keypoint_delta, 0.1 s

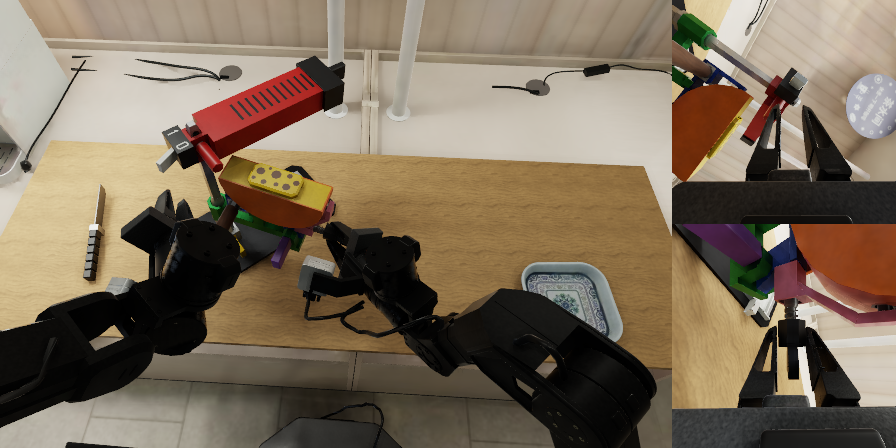R -2 607 360, -49 31 81, 22 -86 47, 24. L -199 452 313, -28 26 92, -54 -84 7, 19. Camera 774, 0 85 53, 100 0 0

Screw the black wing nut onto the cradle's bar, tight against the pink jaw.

R498500501502491505497509495 L500500500497497500502504500
